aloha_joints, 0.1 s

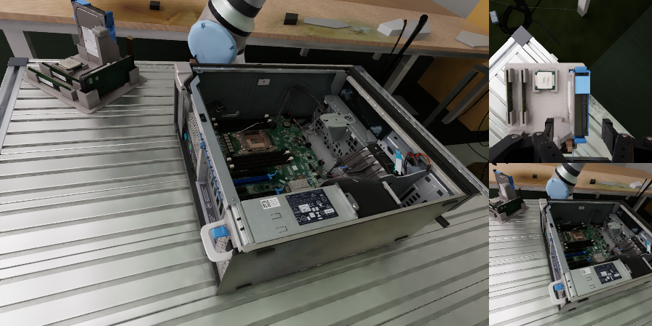R joints -30 -113 126 -103 -91 -164, -42 -339 215, 0 0 -100, -68 73 0, 60. Camera 747 -278 470, -58 36 -73, 32 93 20
[-0.518, -1.978, 2.197, -1.795, -1.589, -2.855, 0.69]

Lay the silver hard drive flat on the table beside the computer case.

[-0.553, -1.945, 2.180, -1.813, -1.589, -2.926, 0.68]
